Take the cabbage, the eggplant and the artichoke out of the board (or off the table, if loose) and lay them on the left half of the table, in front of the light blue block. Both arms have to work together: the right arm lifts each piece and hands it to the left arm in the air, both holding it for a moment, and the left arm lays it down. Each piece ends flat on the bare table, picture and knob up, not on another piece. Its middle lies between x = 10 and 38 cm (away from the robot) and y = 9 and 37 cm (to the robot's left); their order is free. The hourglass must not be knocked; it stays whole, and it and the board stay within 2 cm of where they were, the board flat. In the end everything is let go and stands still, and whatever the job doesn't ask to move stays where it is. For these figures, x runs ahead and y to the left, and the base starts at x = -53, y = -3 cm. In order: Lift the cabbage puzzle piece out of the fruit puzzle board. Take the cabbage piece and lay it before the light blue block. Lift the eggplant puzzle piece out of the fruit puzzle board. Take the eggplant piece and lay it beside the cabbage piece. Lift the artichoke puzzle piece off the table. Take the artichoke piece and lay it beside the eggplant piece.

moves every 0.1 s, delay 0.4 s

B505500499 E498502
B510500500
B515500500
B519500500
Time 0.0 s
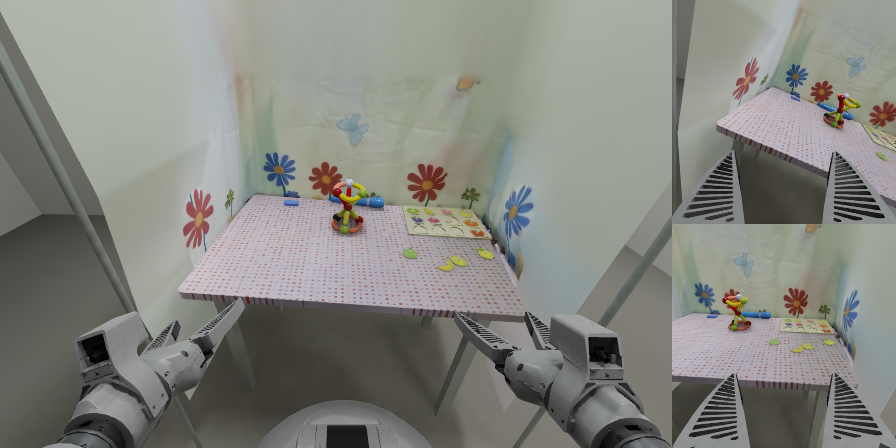C533 R572605335502536593600498499119e550562173 L440604336499538593594469514119e457562173 E500533

B521500500
B522500500
B522500500
B522500500
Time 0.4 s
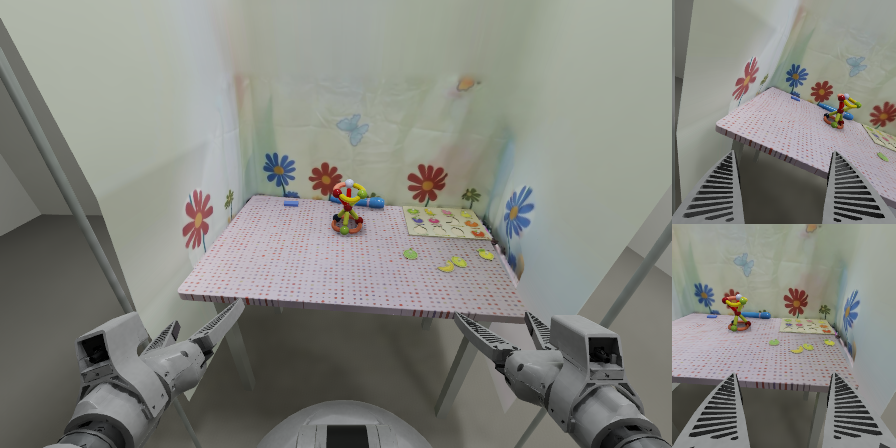C533 R572605336502536593600498499119e550562174 L440604336499538593594469514119e457562173 E500533

B522500500
B522500500
B522500500
B522500500
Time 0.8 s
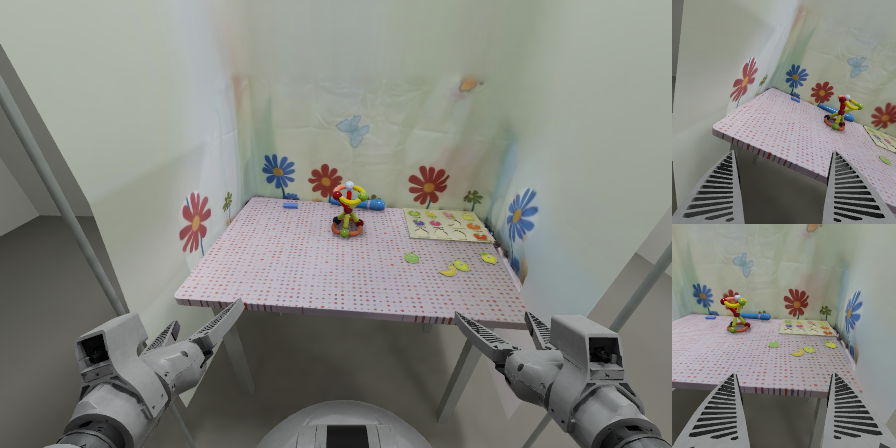C533 R571603334503536593600498497119e547560172 L438602336500538593594469512119e453560173 E500533

B522500500
B522500500
B522500500
B522500500
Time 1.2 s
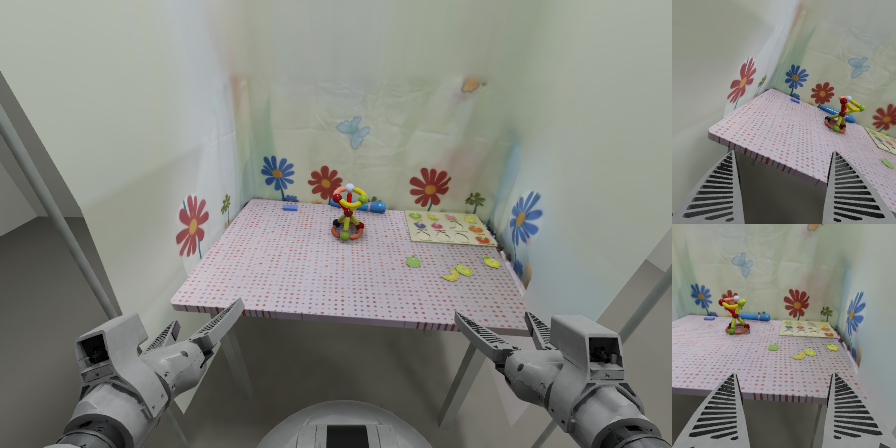C533 R567604332504536593600498497119e542560170 L435603335501538593594469512119e449561172 E500533

B522500500
B522500500
B522500500
B522500500
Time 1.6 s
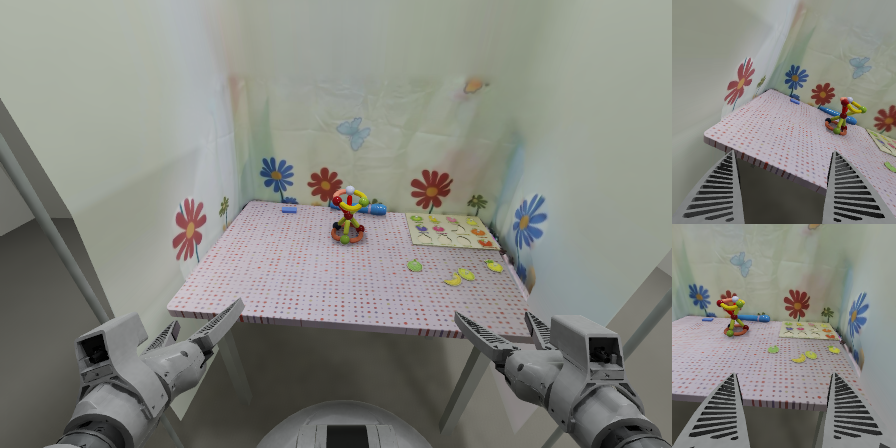C533 R574605337503536593600498498119e550561175 L441604338500538593594469513119e457562175 E500533

B522500500
B522500500
B522500500
B522500500
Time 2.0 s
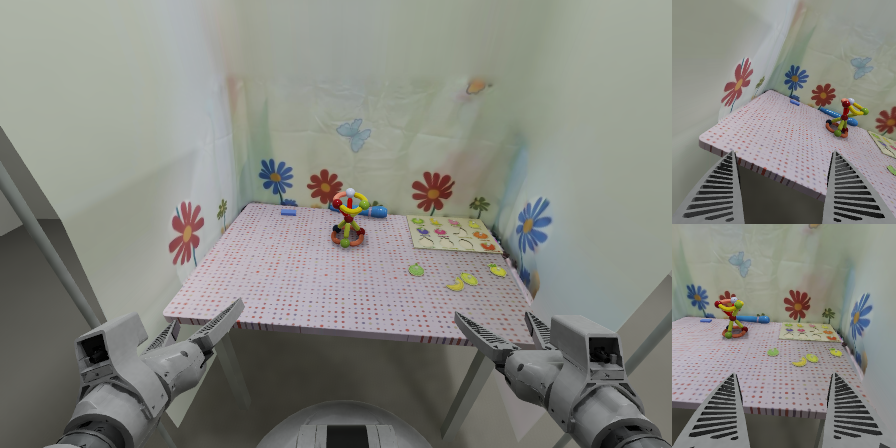C533 R572604334502536593600498499119e550561172 L440604334499538593594469514119e457562171 E500533

B522500500
B522500500
B522500500
B522500500
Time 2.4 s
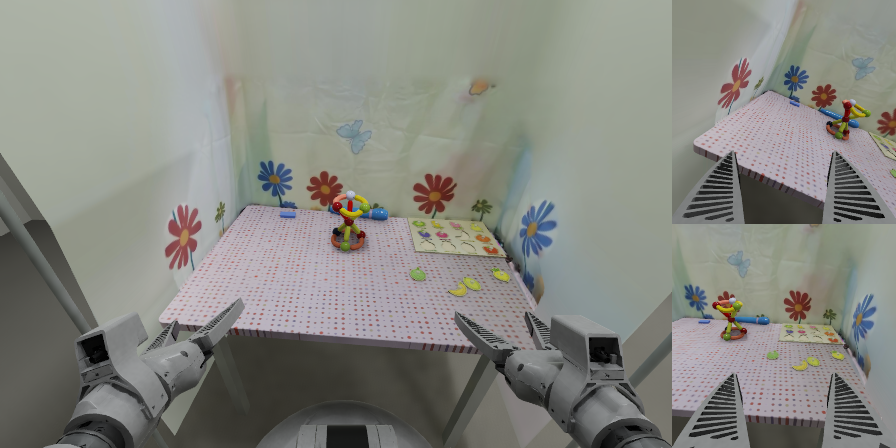C533 R573600332503536593600498498119e550557171 L441600333500538593594469513119e457557171 E500533

B522500500
B522500500
B522500500
B522500500
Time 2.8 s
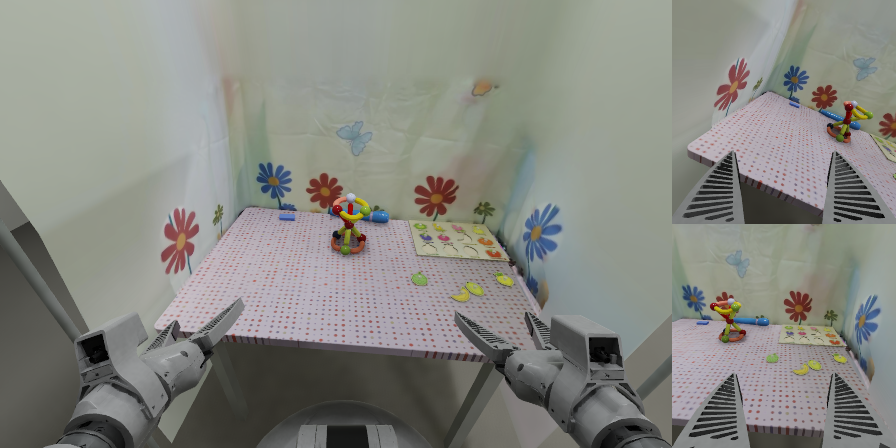C532 R573604336501536593600498499119e552561174 L441603335499538593594469514119e459561173 E500533

B521500500
B522500500
B522500500
B522500500
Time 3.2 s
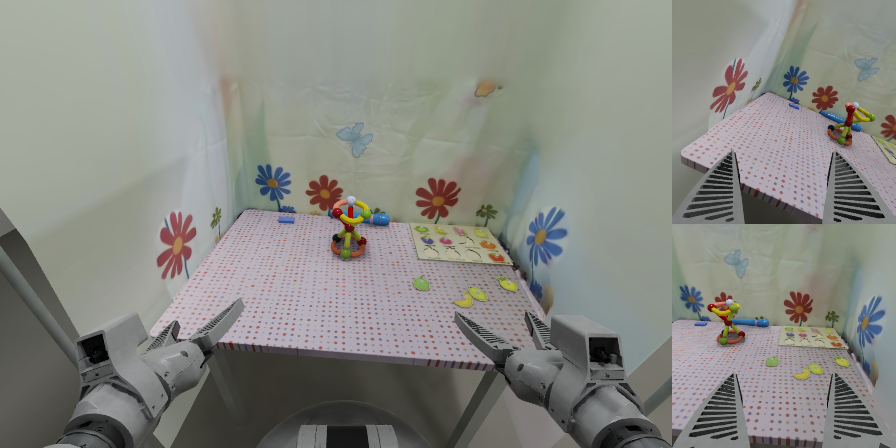C532 R572605337502536593600498499119e550562174 L440604337499538593594469513119e456562174 E500533

B522500500
B522500500
B522500500
B522500500
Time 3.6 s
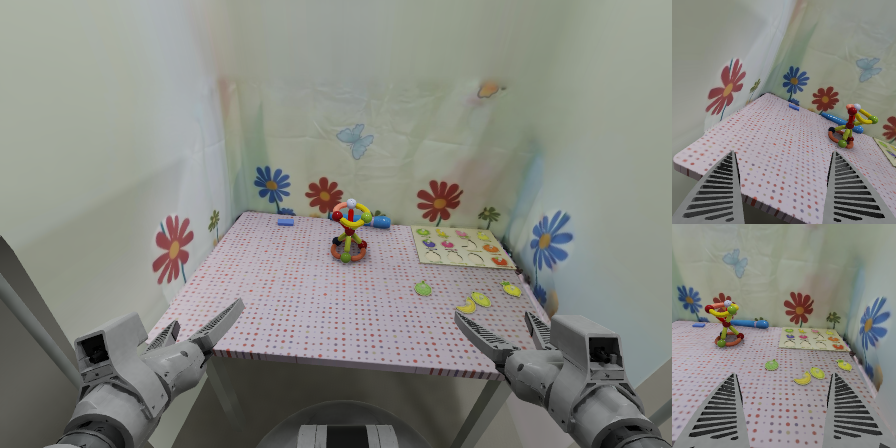C533 R574604340500536593600498501119e556561177 L442603337497538593594469515119e462561175 E500533

B522501500
B522501500
B522501500
B522501500
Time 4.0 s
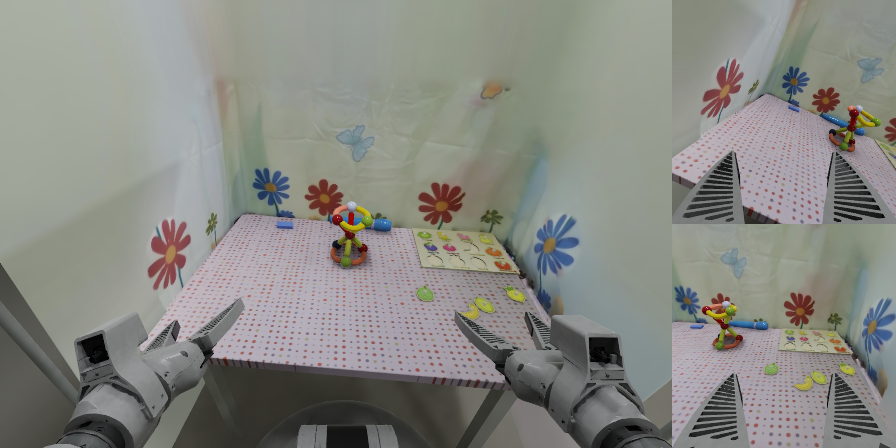C533 R573604338502536593600498499119e552561175 L441603337499538593594469514119e458561175 E500533

B522501500
B522501500
B522501500
B522501500
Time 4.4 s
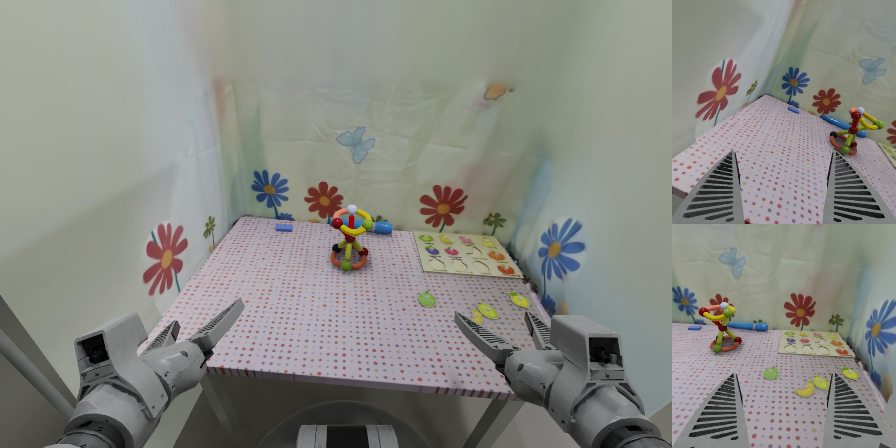C532 R571604331502536593600498498119e548561169 L438603331499538593594469513119e455561168 E500533

B522501500
B522501500
B522501500
B522501500
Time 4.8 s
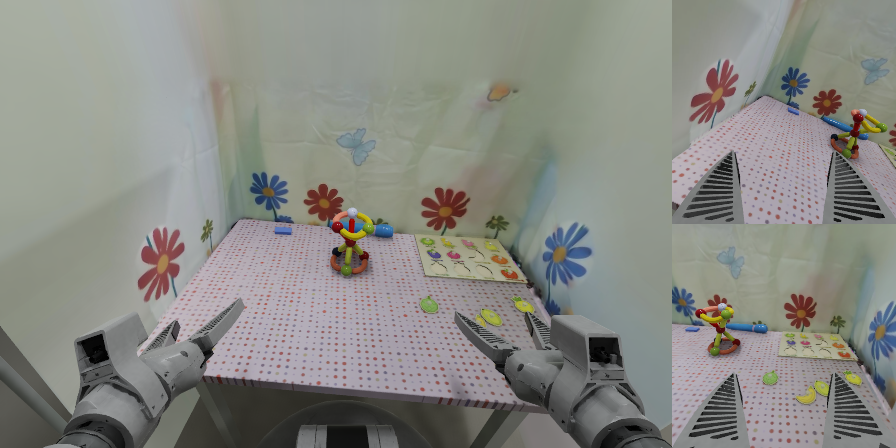C533 R573607335502536593600498499119e551563173 L441606334499538593594469514119e458564172 E500533

B522501500
B522501500
B522501500
B522501500
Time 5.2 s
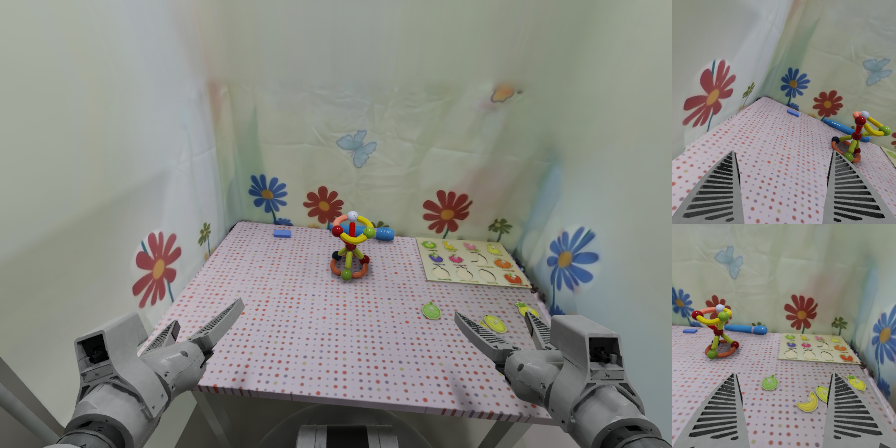C533 R572604335501536593600498499119e551560173 L440603334498538593594469514119e458561172 E500533

B522501500
B517501500
B512501500
B507501500
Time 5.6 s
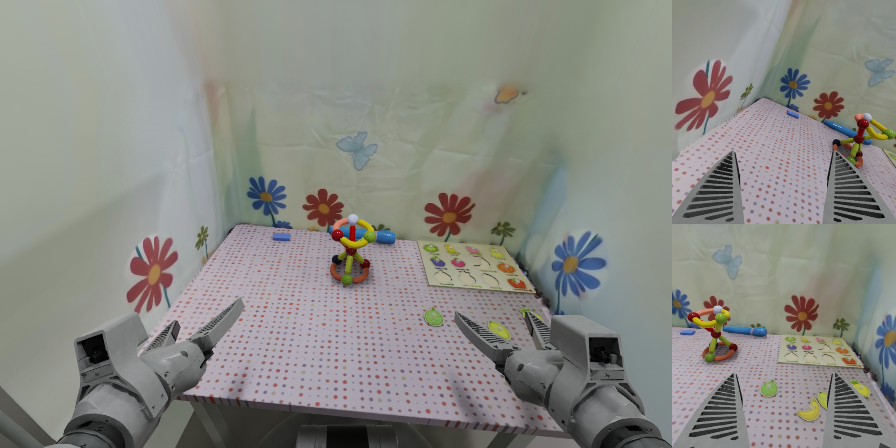C532 R570603334504536593600498497119e545560173 L438602337501538593594469512119e452560174 E500533

hold
hold
hold
hold
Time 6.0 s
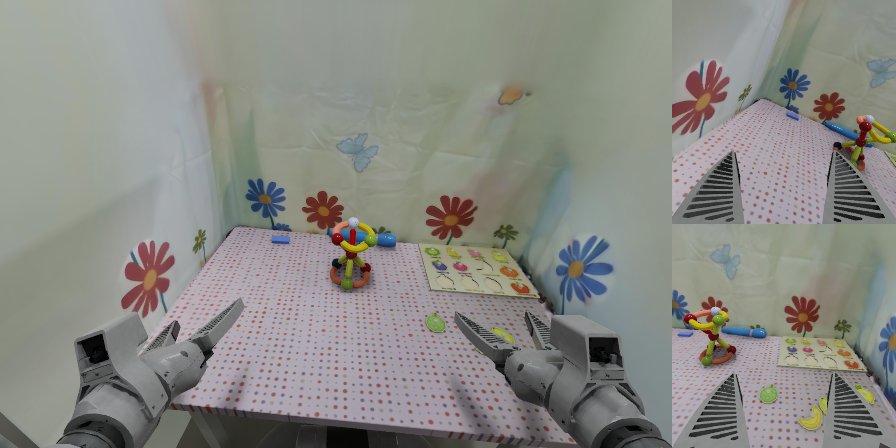C533 R573602330503536593600498498119e549559168 L440601331500538593594469513119e456559168 E500533

R501502511499500500460 L510503504499502494460
R503504521498499500460 L520506507497505488460
R504502533499499500461 L524504509497506487460e486524514
R503501538499499500486 L524502510498505487460e482524514
R503501536499499500493 L521504508497505490460
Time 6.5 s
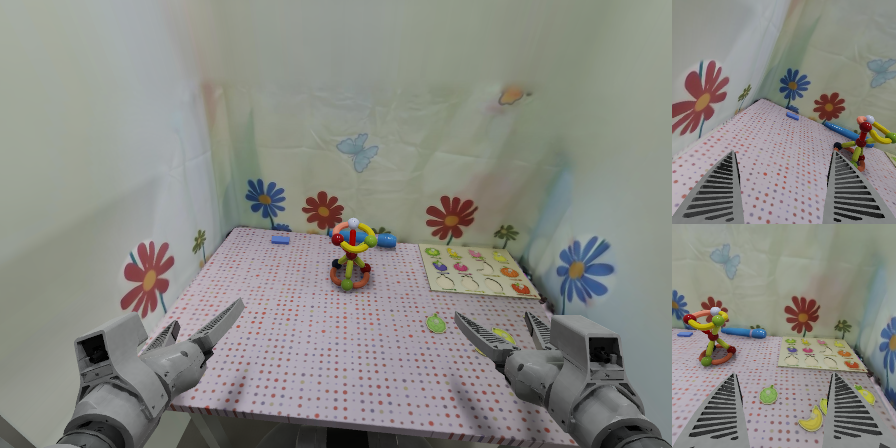C533 R573603330503536593600498498109e550561169 L441602331501538592594468512109e456560168 E500533

R504501537498498500500 L519505507497505490475
R505503538 L519503508498505489490e488520516
R504502540499499500500 L520504508498505488500e483518515
R502501526 L512504505498503494500
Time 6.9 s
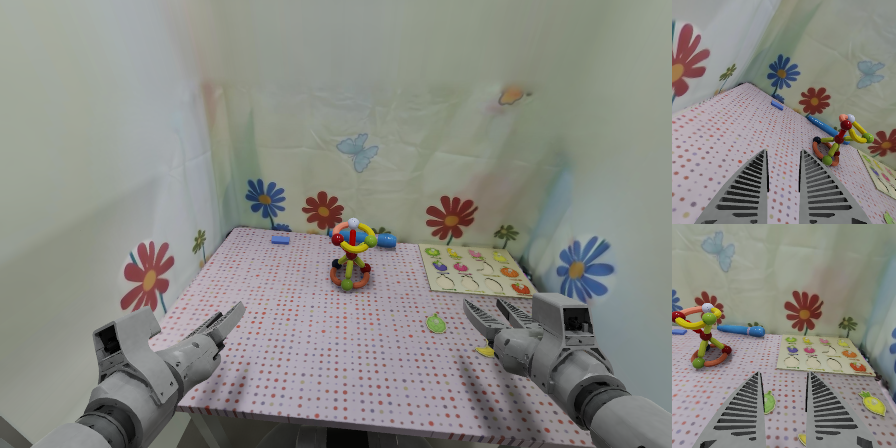C533 R574605341502539592600498499059e553577181 L450604333515541590587452508034e453568173 E500533

R504501527499499499500 L512504505498503494500
R505505532497499499500e516519546 L517504506498504491500e484512513
R505504538497499500500 L519505507497505489500e479513515
R505500526 L510504504498503494500
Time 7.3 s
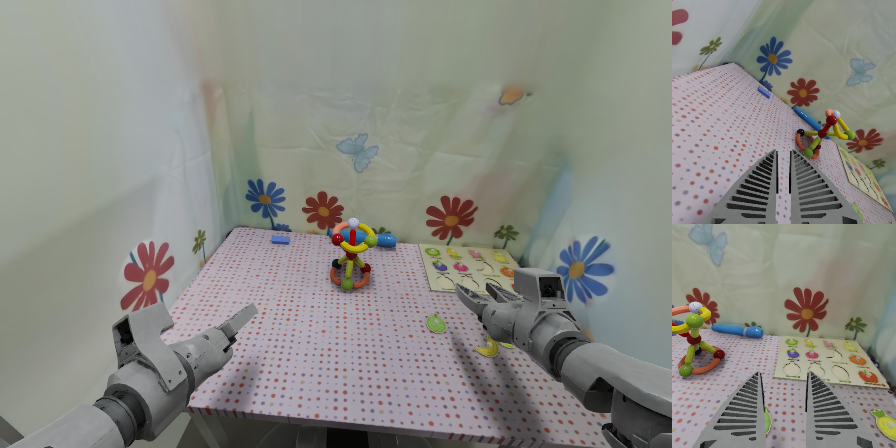C533 R576607354500542591600499501059e558592200 L458605336526541587579439504015e449576179 E500533

R506501526500499500500 L511504505499503494500
R505506531498499500500 L517504506498504491500e480508511
R506507537497499499500 L520505507497505489500e473508514
R502502525 L511504505498503494500
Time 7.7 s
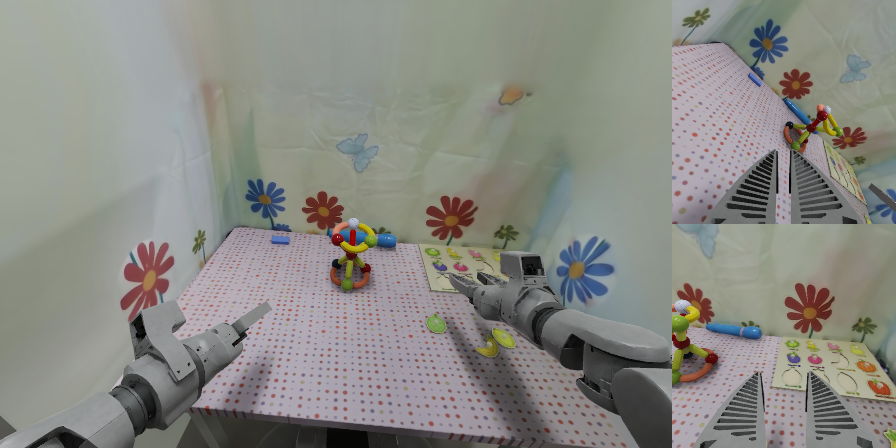C533 R577610365499545589600499502059e563599217 L464607337536540585571430503015e444580184 E500533

R503503525499499500500 L511504505498503493500
R503508531498498500500 L517503506498504490500e484507514
R503508537498498500500 L520505507498505489500e481507516
R502503524 L511504505499503494500
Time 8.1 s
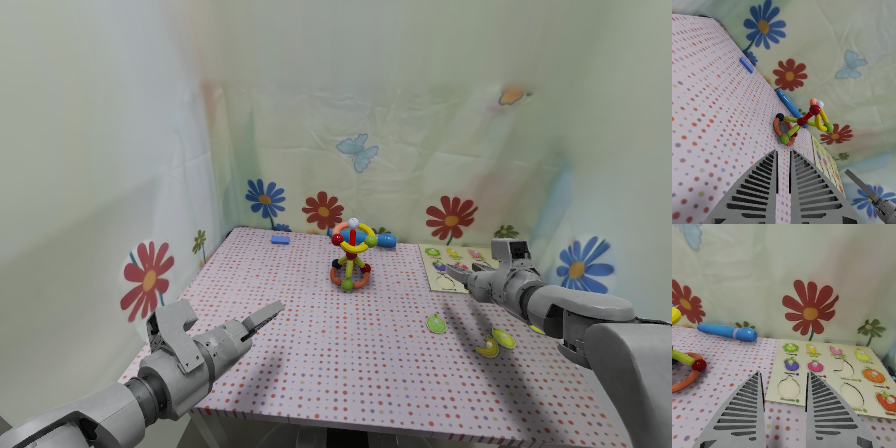C533 R579612376498548588600498503059e566601230 L471608339545537581562422502015e438583188 E500533

R502504524499499500500 L511503505498503494500
R502508531498499500500 L517502506498505490500
R504509537498499500500e514493536 L521505507497506489500e486508519
R503503525e513495523 L513502505499504493500e486503511
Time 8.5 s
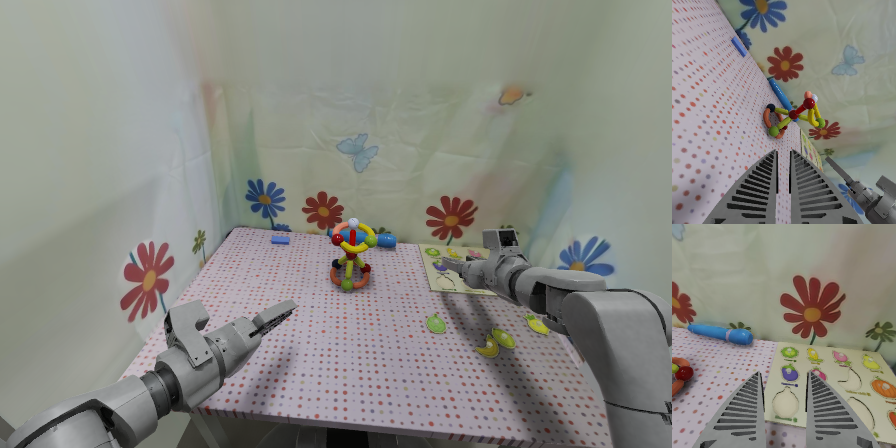C533 R581616387497550587600498505059e570601242 L477610341553533578552415501015e434586193 E500533

R506503525499499499500 L511503505499503494500
R504508531498499499500 L517504506498504491500
R505509537498499500500 L520503507497505488500
R504503524 L513501504498503493500e489503512
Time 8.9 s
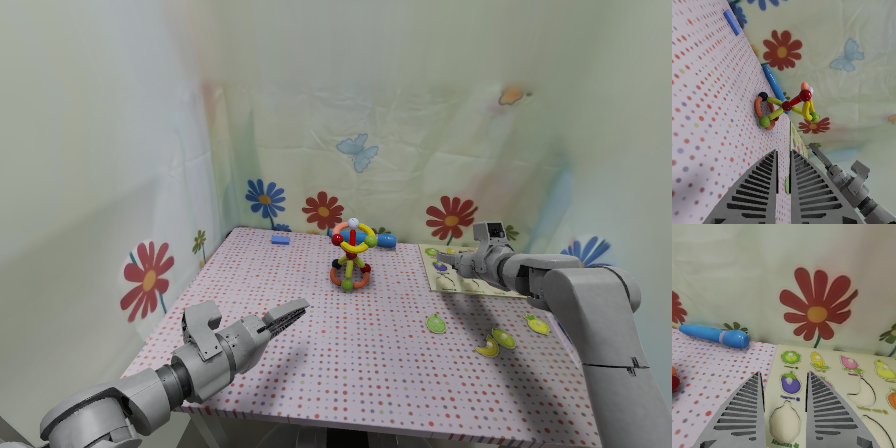C533 R582620398495552585600500506059e572600252 L483611343561528574541409501015e431589198 E500533

R504504521499500499500 L512501504499503494500e488501511
R501508521 L513503505499503492500
R502507522499499500500 L513503506498503492500
R502505518 L511501504499503493500
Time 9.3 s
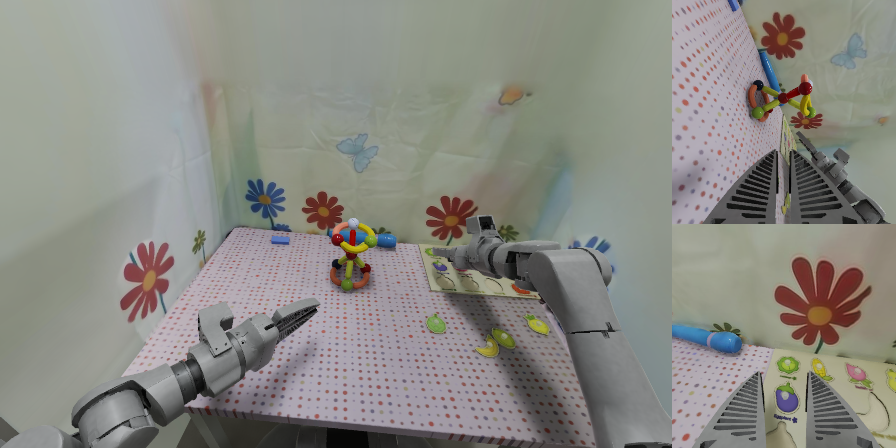C533 R583624408494555583600500508059e575597262 L490613345568523570529404503015e428591204 E500533

R502504515 L509501503499503495500
R501503511 L509501502499503496500e490501511
R500503509 L509500502499503496500e490500510
R500502508 L506501503499502496500
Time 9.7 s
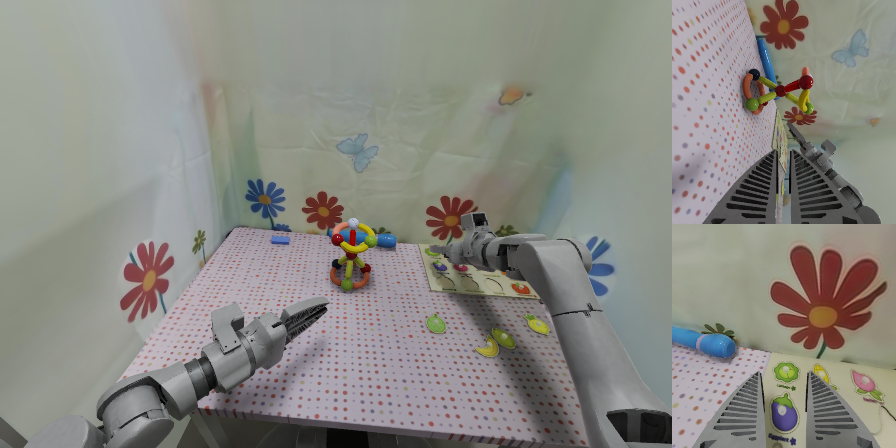C533 R584628416493557582600500508059e576595268 L494614346572517567519402504015e426592208 E500533

R500502507 L505500503500501496500
R499502506 L505499502500501497500
R499502506 L506502502499502498500
R499502506 L506502502499502497500e493500509
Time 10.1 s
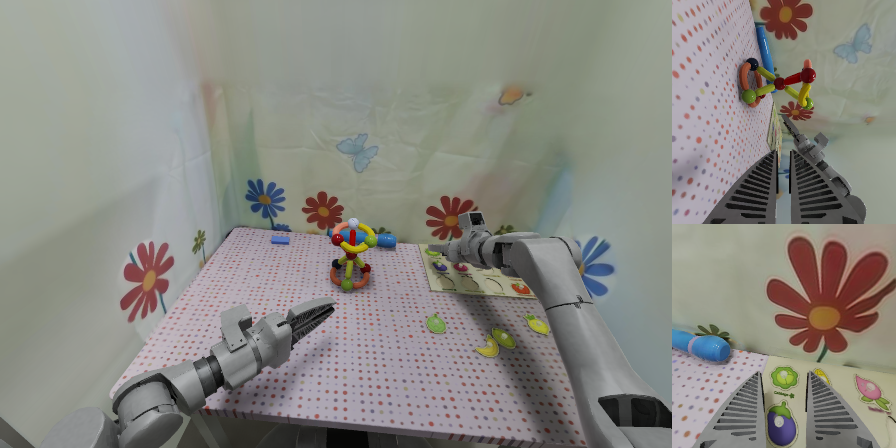C533 R584630419493557582600500508059e576594271 L498615347576513564513401505015e424593212 E500533

R500501505 L505500501500502497500e492499507
R499499503
R499498502
R499499501
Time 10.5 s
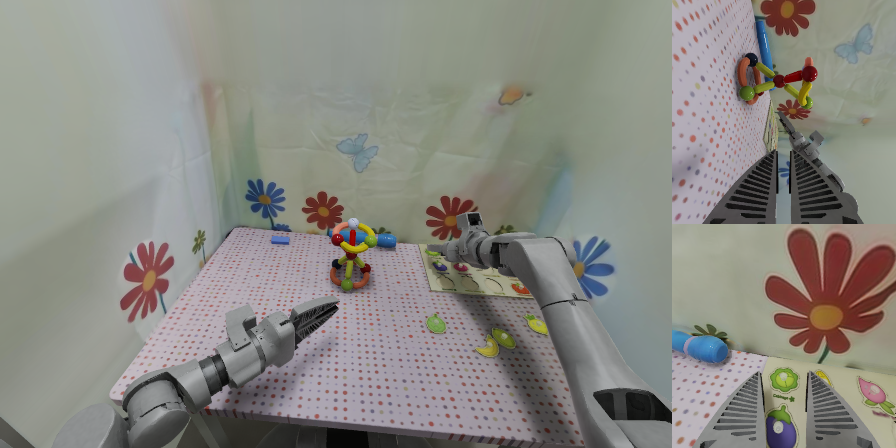C533 R584632421493557582600500508059e575593272 L500615348577510563509401506015e424594214 E500533

hold
hold
hold
hold
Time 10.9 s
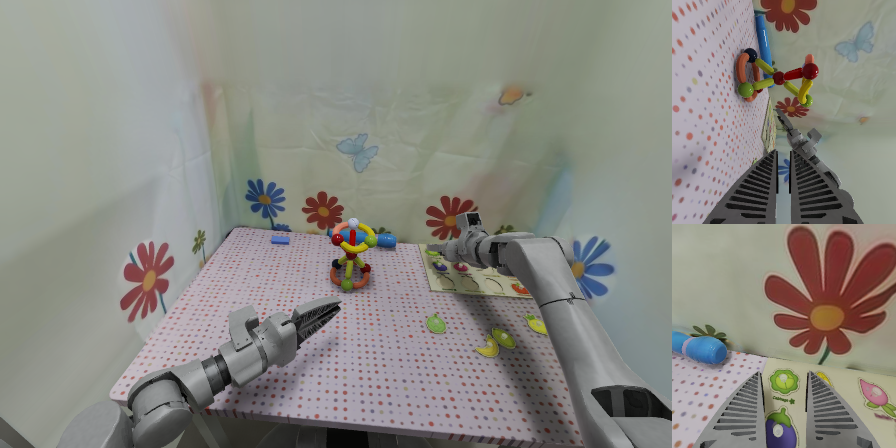C533 R584632422493557582600500508059e575593273 L501615348578509562507400506015e422593216 E500533

R499504506500500500495
R499509510500500500495
R500507507500500500490
R500506506500500500490
R499508506500500500490
R499508506500500500490
R499507505500500500490
R500506505500500500490
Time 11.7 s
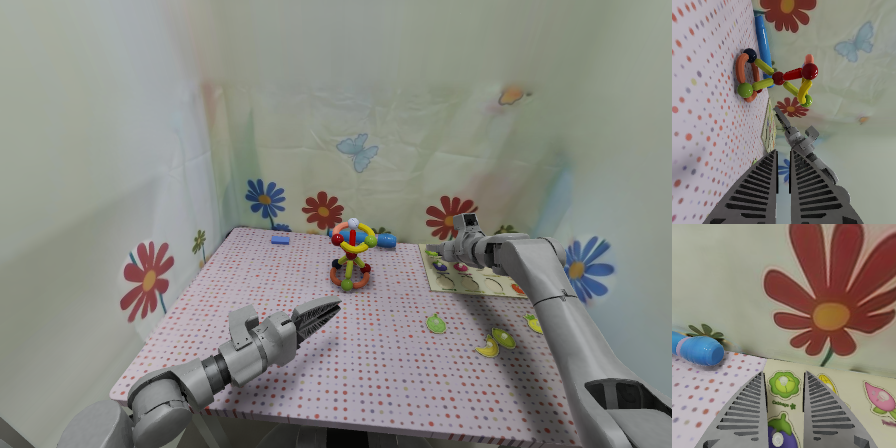C533 R584634425493556582600499508047e574592275 L501615348578509562507400506015e422593216 E500533

R500505504500500500493
R500505503
R499505503
R499505503
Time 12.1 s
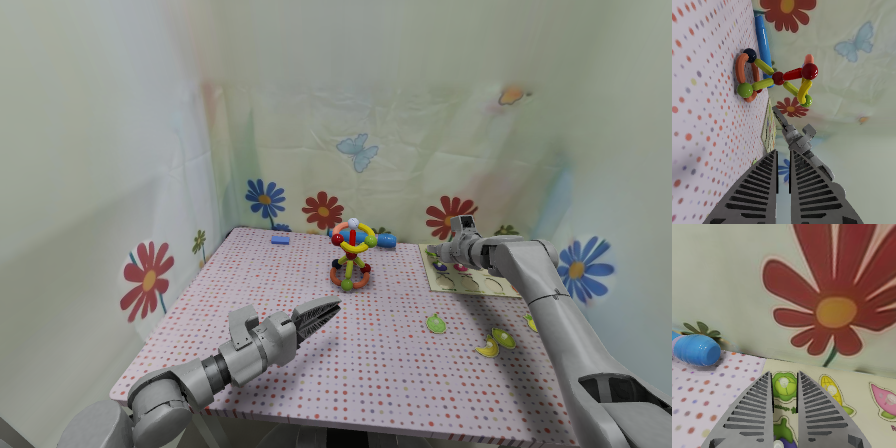C533 R583637427493556582600499509030e574592276 L501615348578509562507400506015e422593216 E500533

R500502502500500500495
R500501501500500500495
R500501500500500500490
R500501500500500500490
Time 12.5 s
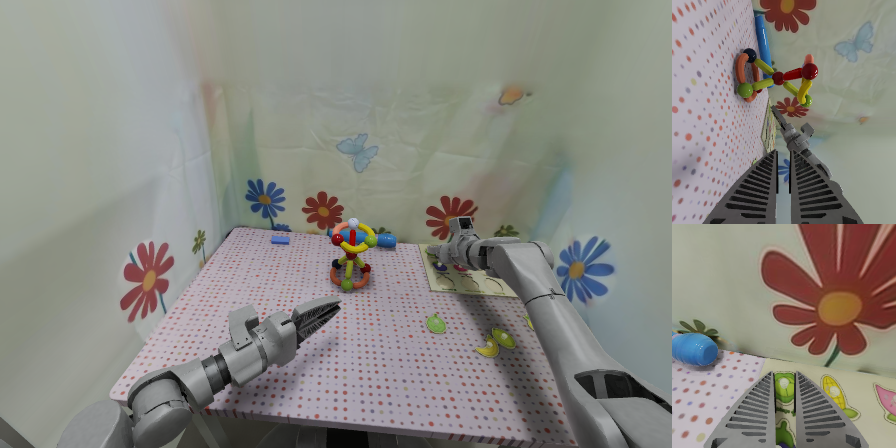C533 R583639428494556582600499508025e573591277 L501615348578509562507400506015e422593216 E500533

R500501500500500500492
R500501499499500500495
R500501499499500500495
R500501499500500500495
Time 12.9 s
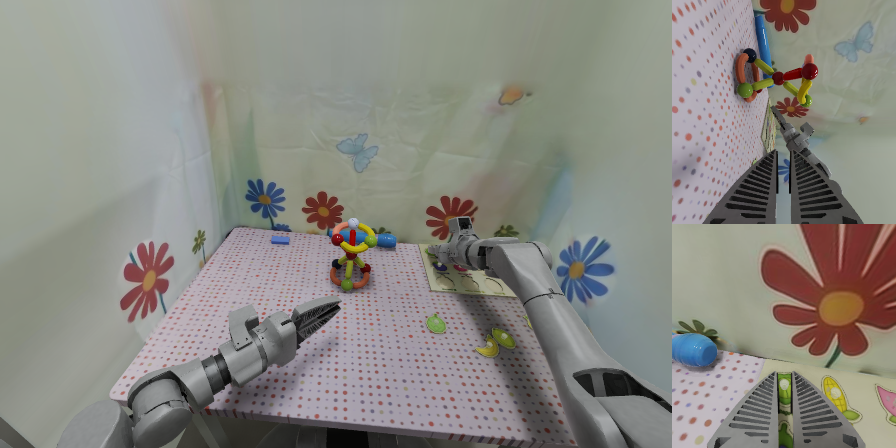C533 R583639429494556582600499508013e573591277 L501615348578509562507400506015e422593216 E500533

R500501500500500500495
R500501500500500500495
R500501500500500500505
hold
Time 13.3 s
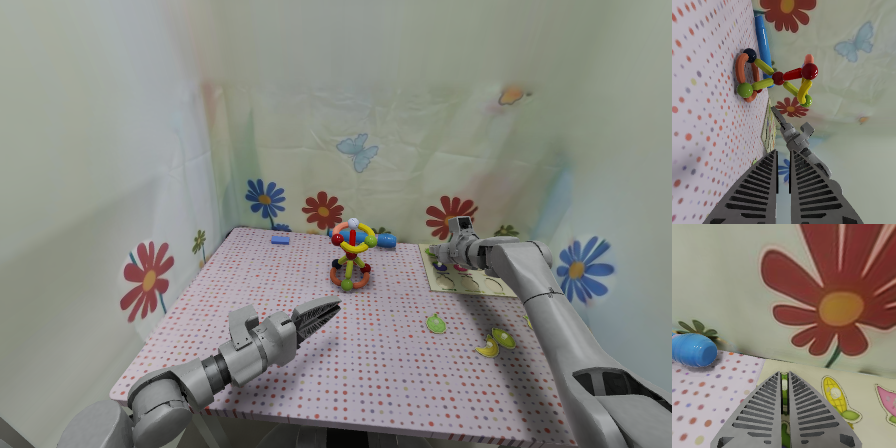C533 R583639429494556582600499508007e573591277 L501615348578509562507400506015e422593216 E500533

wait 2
R500490499
R500479498
R494467487500497500500
R488462477500495501500
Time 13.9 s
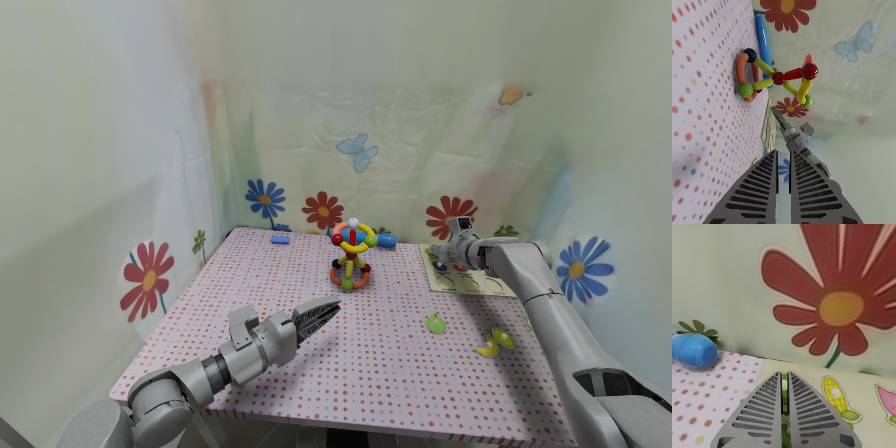C533 R583639429494556582600499509007e573591277 L501615348578509562507400506015e422593216 E500533

R484475470500493501500
R483488468500491501500
R483494466499490501500
R491496477499494500500
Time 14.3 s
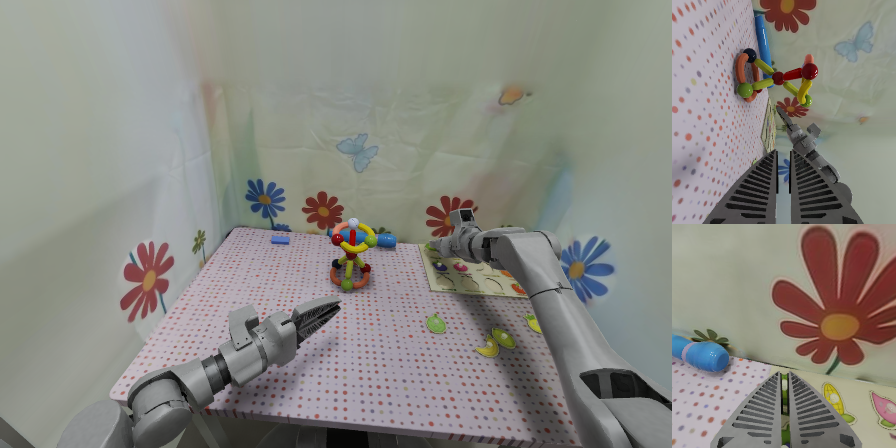C533 R580630425491556582599499512007e575591276 L501615348578509562507400506015e422593216 E500533

R491496478499494500500
R485493473500492501500
R484492468500490501500
R490497477499493500500
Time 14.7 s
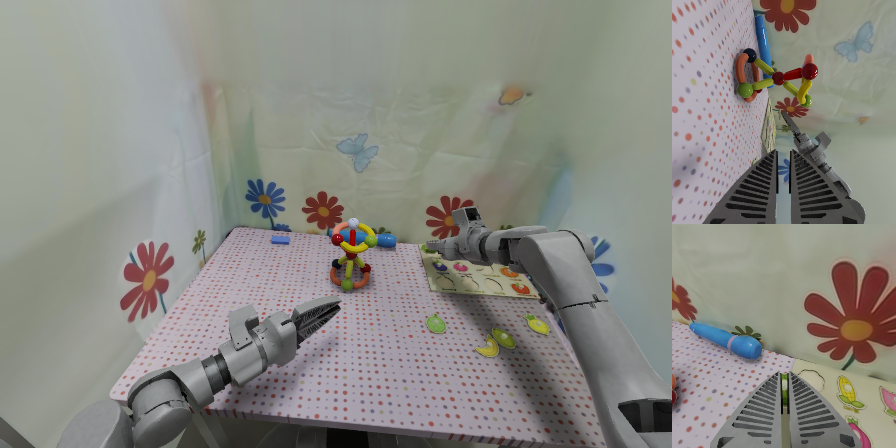C533 R573624414480556580597501523007e581594268 L501615348578509562507400506015e422593216 E500533

R489497479499494500500
R482494474500492501500
R479493470500490501500
R487496480500493500500e516497487
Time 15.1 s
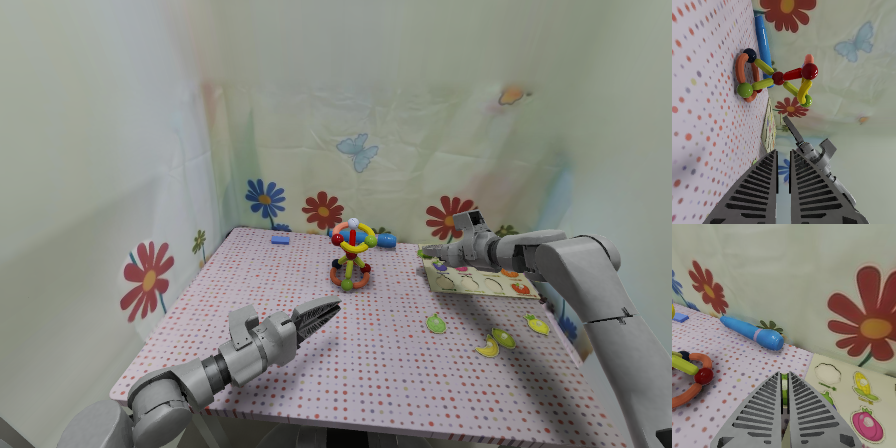C533 R567622404471556577594502534007e586594262 L501615348578509562507400506015e422593216 E500533

R486495481500494500500e515496489
R482494477500492500500
R477493473500490501500
R486494483501493501500
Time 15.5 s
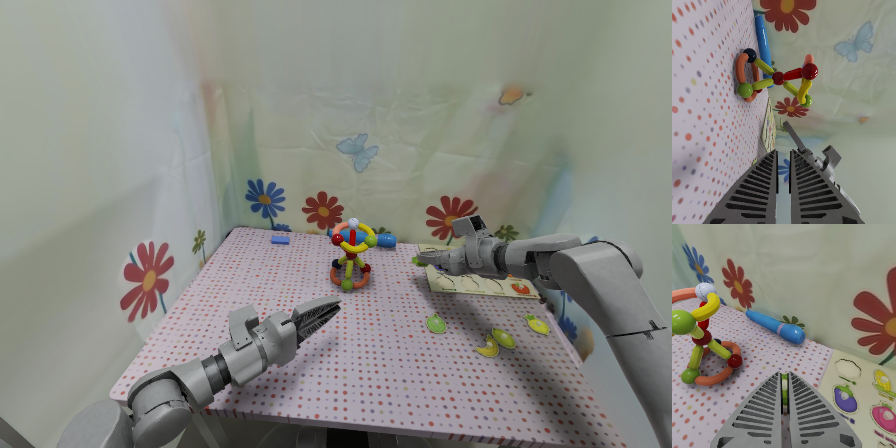C533 R559620394461557573589503545007e591594256 L501615348578509562507400506015e422593216 E500533

R484495483501493500500
R478494478500492501500
R473493473500490501500
R483495482500493501500
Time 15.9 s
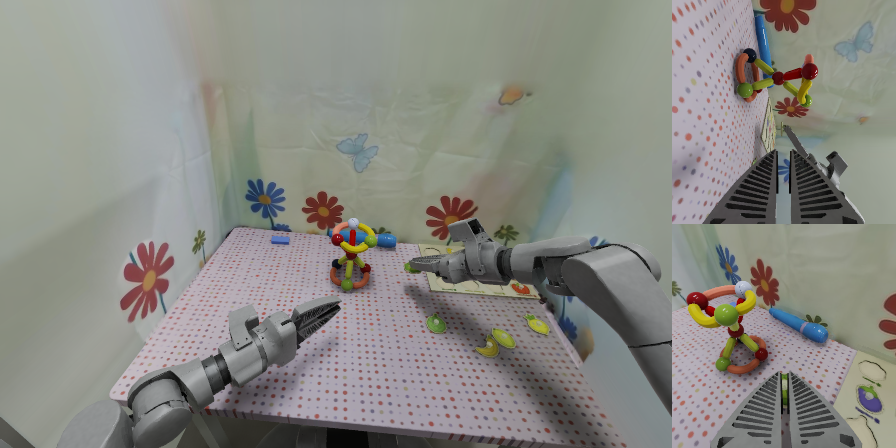C533 R551618386453556568584504554007e596593252 L501615348578509562507400506015e422593216 E500533

R483495483500493500500
R477494479500492501500
R471494475500490501500
R480497483500493501500e509495496
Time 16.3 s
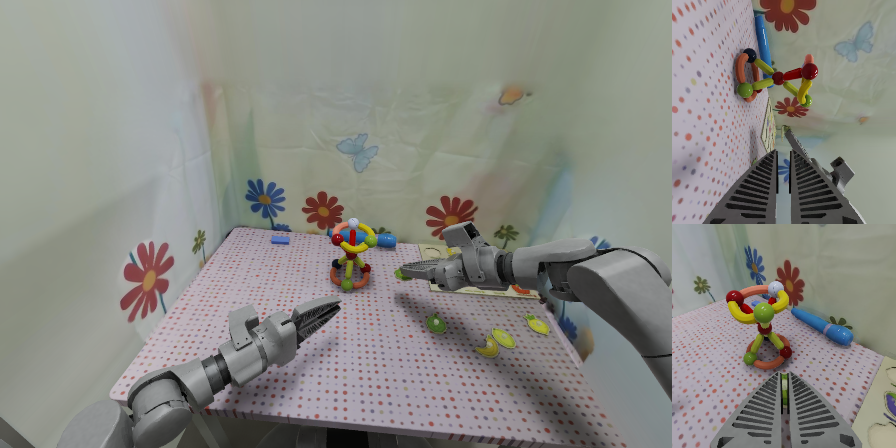C533 R543617377445556562577505563007e598592249 L501615348578509562507400506015e422593216 E500533

R480496483500493501500
R477496480501491500500
R470495475500489501500
R480496483500493501500
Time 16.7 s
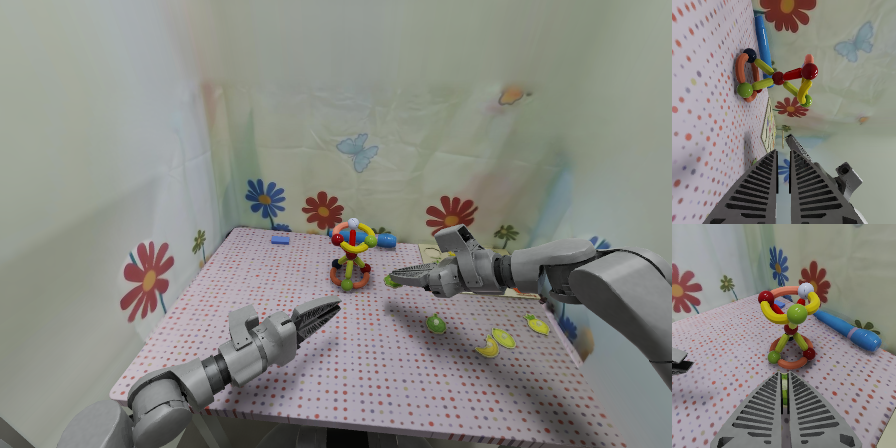C533 R535615370439556557571506570007e600591247 L501615348578509562507400506015e422593216 E500533

R482495486501494501500
R480495485501493501500
R480496484500493500500
R485495489500495500500
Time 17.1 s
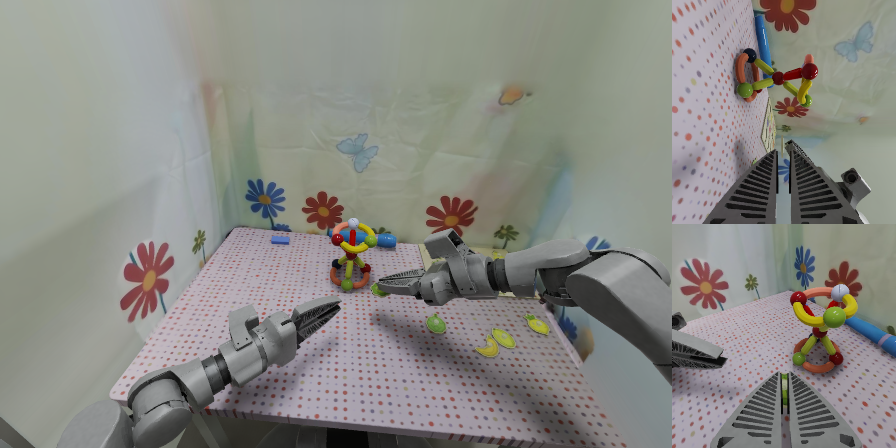C533 R525614362432555548561507579007e603589246 L501615348578509562507400506015e422593216 E500533

R488495491500496501500
R490497492
R490497493
R492498494
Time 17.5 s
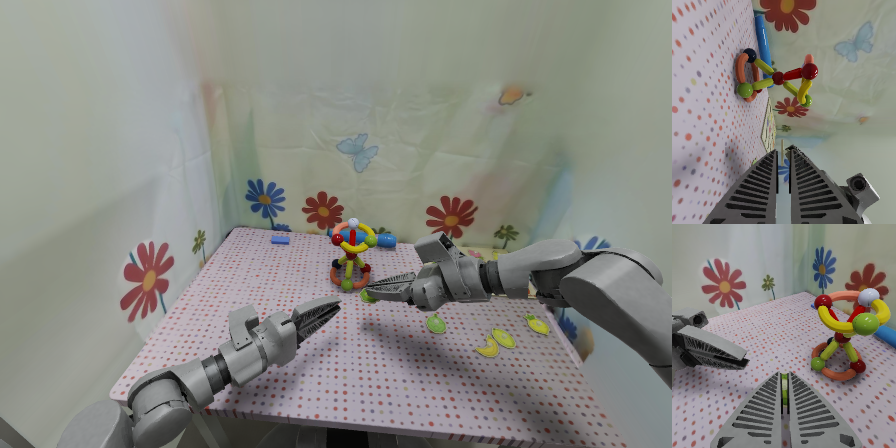C533 R518613356428554542554507584007e604588246 L501615348578509562507400506015e422593216 E500533

R494499495
R494499496
R494499495
R494499495
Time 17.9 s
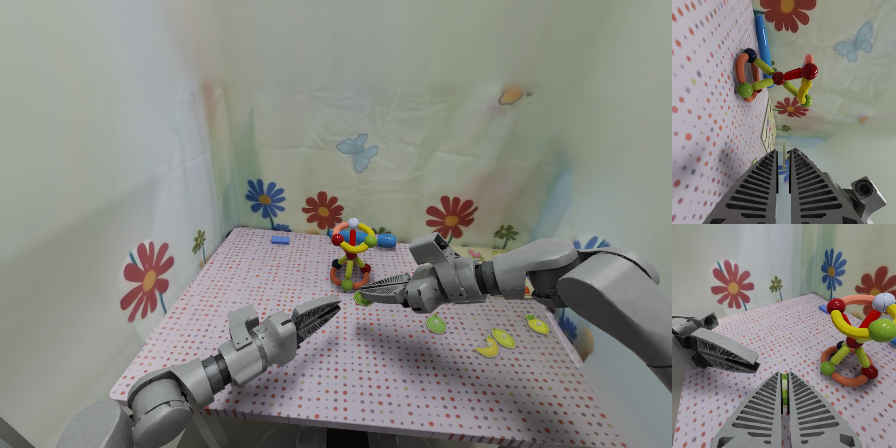C533 R515612354426554541552507585007e603589247 L501615348578509562507400506015e422593216 E500533

R495499496
R497499498
hold
hold
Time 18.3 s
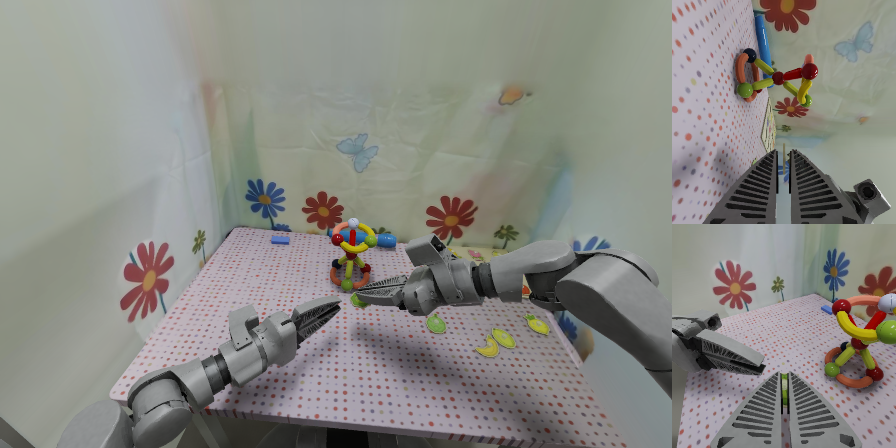C533 R513612352426554540552507585007e603589246 L501615348578509562507400506015e422593216 E500533

hold
L505501504
L510501507
L510502509
L506503507
L504503506
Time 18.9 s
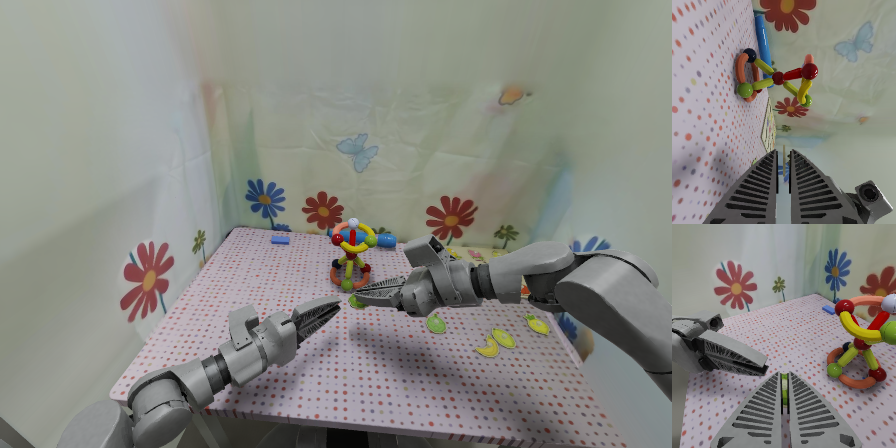C533 R512612351426554540552508585007e602589246 L501615348578509561507400505015e422594216 E500533

L504504506
L503504506
L503504506
L503504506
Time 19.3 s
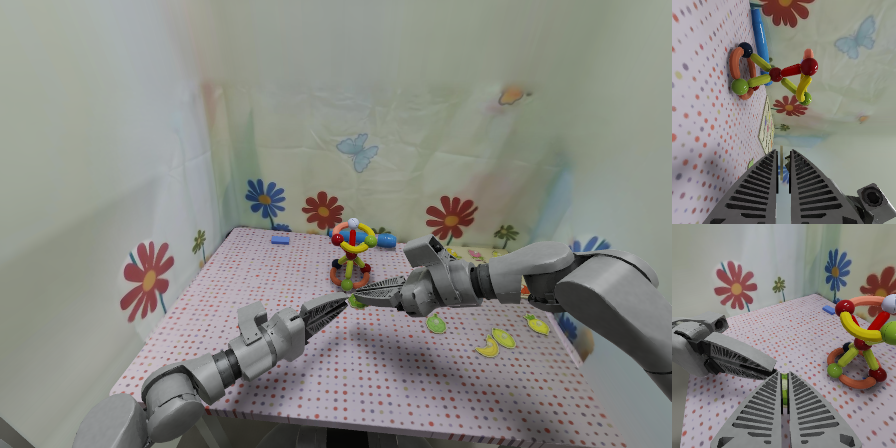C533 R512612351426554540552508585007e602590246 L505614350579508561506400505015e424595218 E500533

L503503506
L502503504
L501503503499499501495
L499504502499499501495
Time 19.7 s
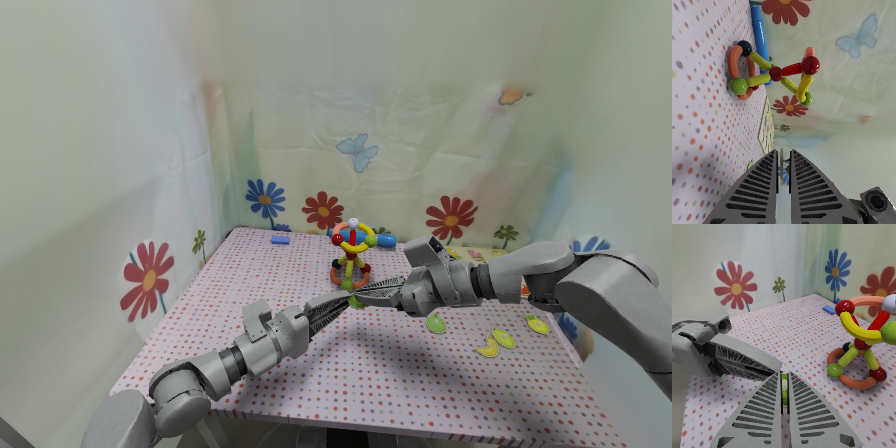C533 R512612351426554540552508585007e602590246 L507615352579508561506400505015e425595220 E500533

L499501502500499501494
L499501501500499500495
L500502501500499500495
L500501501
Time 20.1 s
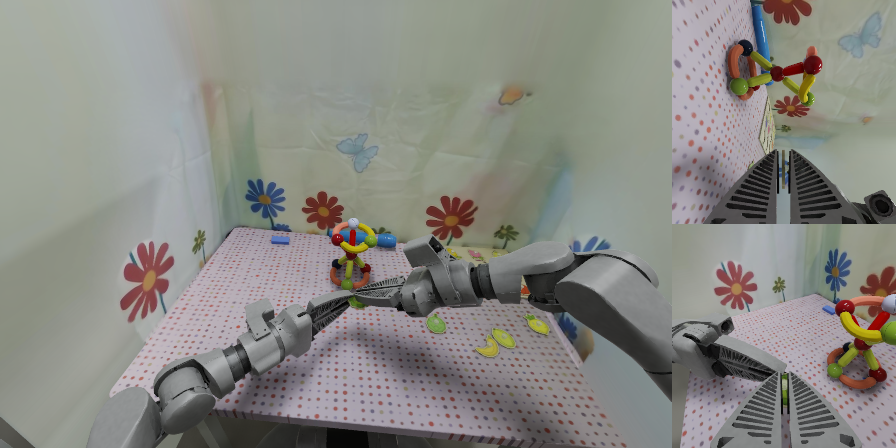C533 R512612351426554540552508585007e602590246 L508615353578509561507400506012e425596220 E500533

hold
hold
L500501500500500500505
hold
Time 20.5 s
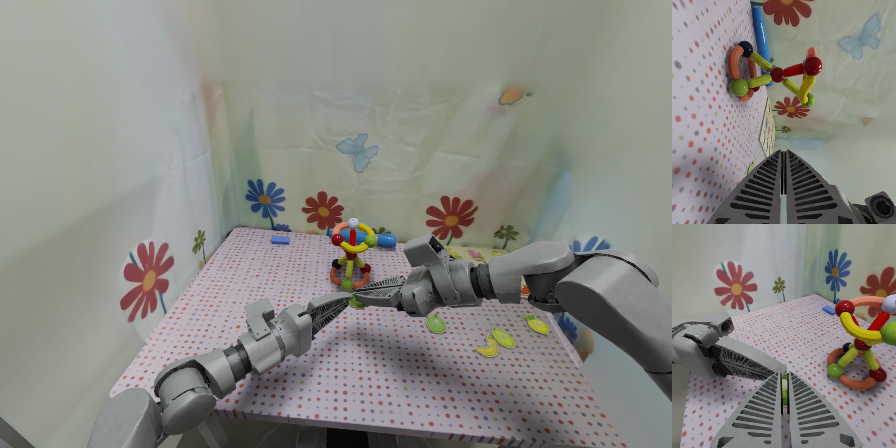C533 R512612351426554540552508585007e602590246 L508615353578509562507400506002e426596220 E500533

hold
hold
R500501500500499500514
R500501500500499500512
R500500501500500500508
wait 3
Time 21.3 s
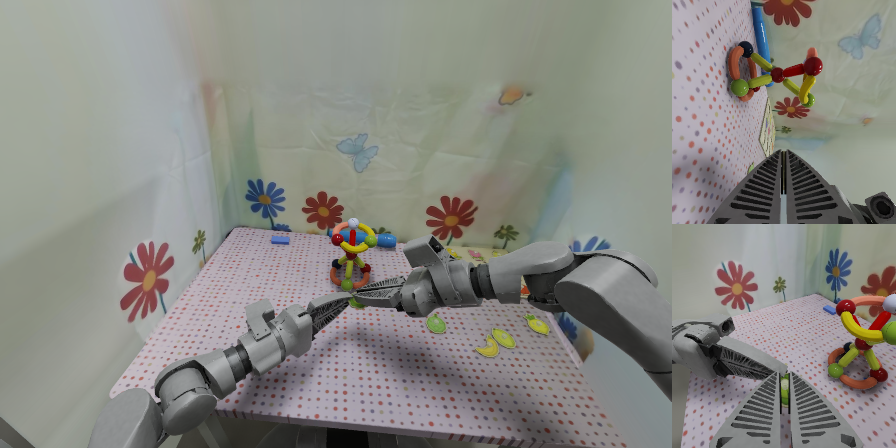C533 R511612351426554540552508585014e602589246 L508616353578509562507400506002e426596220 E500533

R510495499500500499540 L492501507
R519491497500500499540 L485501514
R526494501500504500526 L476499522499496501500
R530499507500508500507 L473499526497493502500
R525501508499509500500 L476499523497493502500
